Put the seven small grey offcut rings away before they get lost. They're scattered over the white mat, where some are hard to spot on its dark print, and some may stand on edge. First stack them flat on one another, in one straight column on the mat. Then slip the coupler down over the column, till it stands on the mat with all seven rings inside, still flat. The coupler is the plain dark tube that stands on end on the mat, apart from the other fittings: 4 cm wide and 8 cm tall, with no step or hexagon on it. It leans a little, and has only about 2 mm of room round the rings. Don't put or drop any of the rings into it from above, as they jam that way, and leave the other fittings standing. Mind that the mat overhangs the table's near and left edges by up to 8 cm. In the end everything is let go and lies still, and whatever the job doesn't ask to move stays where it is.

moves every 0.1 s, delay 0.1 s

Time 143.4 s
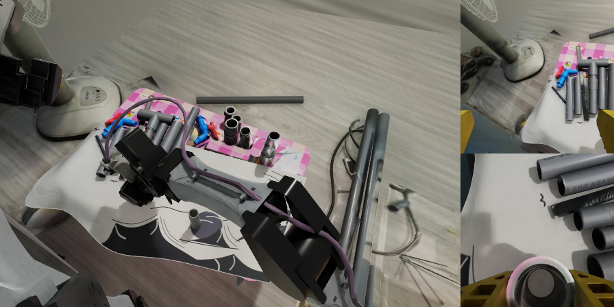C556 R443661334445578528541496591039 L420575341483559579594534495095

R510454494504505502500
R515435488507508504500
R521432472507508507500
R524440458505508508500
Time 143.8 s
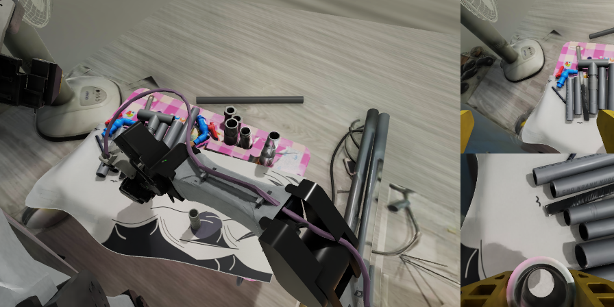C556 R447649332445577533544493589039 L420575341483559579594534495095

R526462459502507507500
R524475469501507506500
R523481479501508506500
R516487489501507505500
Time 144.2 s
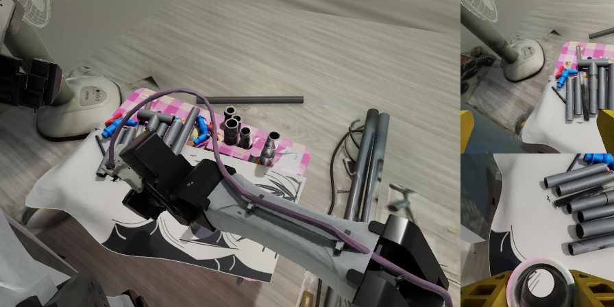C556 R457634317442572537547493588039 L420575341483559579594534495095

R519483494501506506500
R523480498502505506500
R532478498501506506500
R525480501501505506500
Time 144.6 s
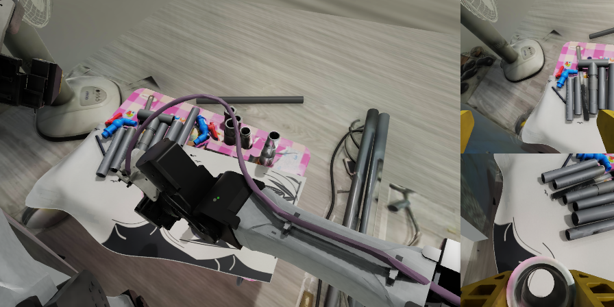C556 R464629313441570540551493586039 L420575341483559579594534495095

R528482508501505506500
R531488511499505505500
R537490512499504504500
R527490509499502504500
